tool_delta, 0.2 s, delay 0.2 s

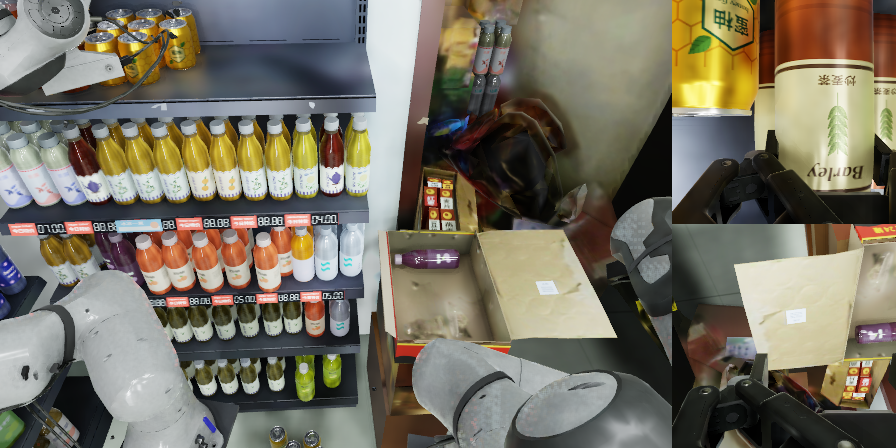R 538 620 521, 6 88 47, -99 0 12, 89. L -545 311 883, -53 35 77, -82 1 -57, 63. Camera 1022, 0 68 74, 100 0 0

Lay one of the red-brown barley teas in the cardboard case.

R500500500 L517487388500505500461
